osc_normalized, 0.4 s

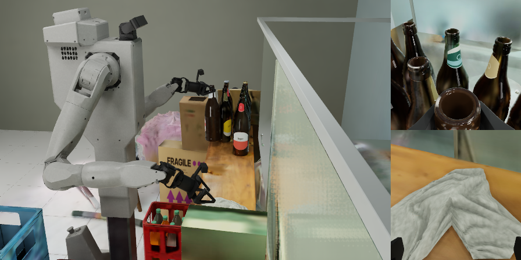R 500 -379 91, 80 25 -54, 30 -95 -1, 89. L 457 379 329, 93 32 -19, 33 -95 0, 31. Camera 594 -1748 867, -10 93 -34, 99 11 0

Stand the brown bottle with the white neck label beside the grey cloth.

[0.000, 0.000, 0.000, 0.000, 0.000, 0.000, -1.00, 0.038, -0.205, 0.000, 0.001, -0.001, -0.125, 1.00]
